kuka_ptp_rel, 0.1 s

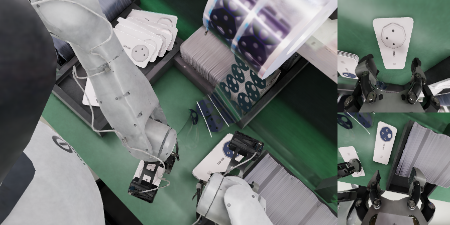R joints -15 -22 -4 -129 -17 48 57, 336 -224 144, 34 4 -94, 30 -95 7, 81. L joints -4 -96 42 -90 54 -38 -31, 259 -24 30, 0 0 -100, -39 92 0, 89. Camera 159 -178 965, 23 22 -95, 70 -71 0

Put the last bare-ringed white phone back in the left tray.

R: GRIP(82.2)
L: PTP_REL {A1 0.63, A2 -0.30, A3 0.30, A4 0.75, A5 0.37, A6 0.09, A7 0.25}
L: GRIP(89.5)
